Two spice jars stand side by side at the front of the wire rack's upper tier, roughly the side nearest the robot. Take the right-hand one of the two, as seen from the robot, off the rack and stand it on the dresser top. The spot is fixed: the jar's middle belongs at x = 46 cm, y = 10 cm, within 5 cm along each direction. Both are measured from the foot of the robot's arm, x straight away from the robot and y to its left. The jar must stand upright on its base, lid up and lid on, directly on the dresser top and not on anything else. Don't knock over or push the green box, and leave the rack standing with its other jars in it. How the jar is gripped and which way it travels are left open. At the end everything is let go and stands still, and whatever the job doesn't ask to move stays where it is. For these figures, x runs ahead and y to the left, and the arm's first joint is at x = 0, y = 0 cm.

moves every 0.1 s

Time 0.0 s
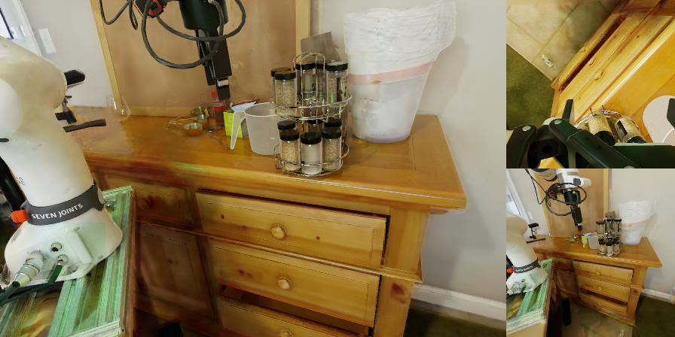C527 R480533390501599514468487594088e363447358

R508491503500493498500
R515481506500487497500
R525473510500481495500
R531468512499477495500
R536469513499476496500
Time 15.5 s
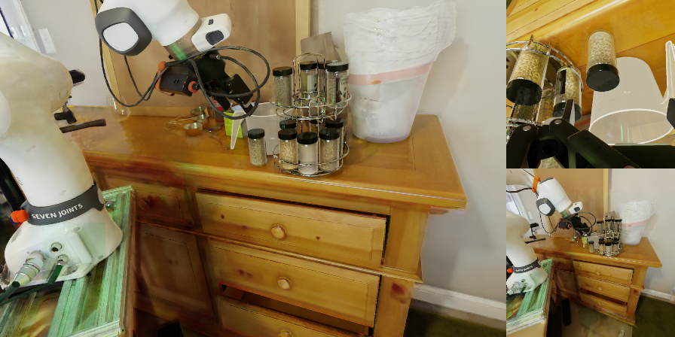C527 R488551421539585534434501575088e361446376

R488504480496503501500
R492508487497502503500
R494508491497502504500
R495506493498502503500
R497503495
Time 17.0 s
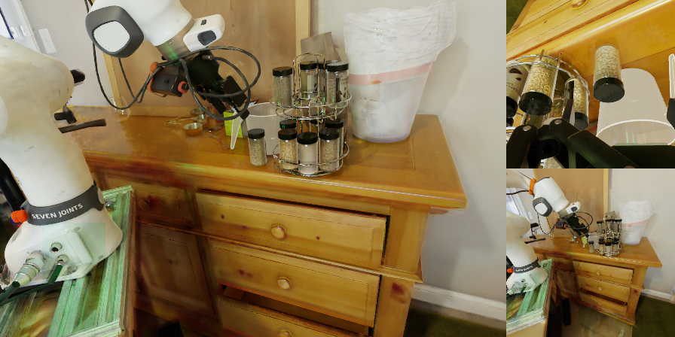C527 R485552416540587530436503577088e354451377

R499502499
R499502499
R499502499
R499502499
hold
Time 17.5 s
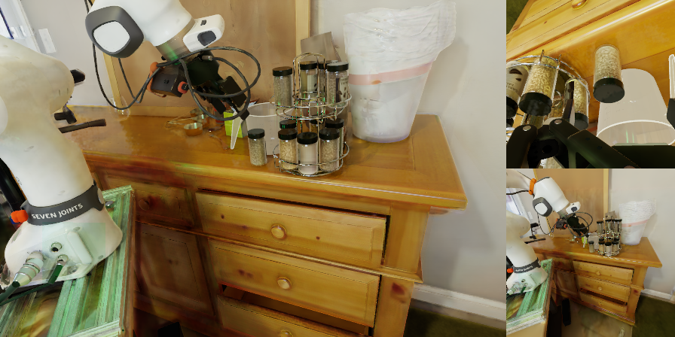C527 R485552416540587530436503577088e354451377

hold
hold
hold
hold
hold
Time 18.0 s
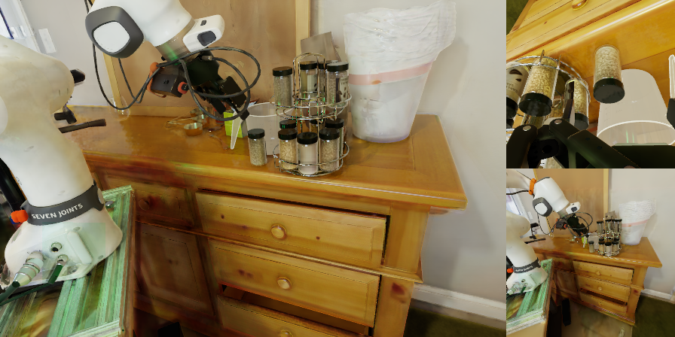C527 R485552416540587530436503577088e354451377

done
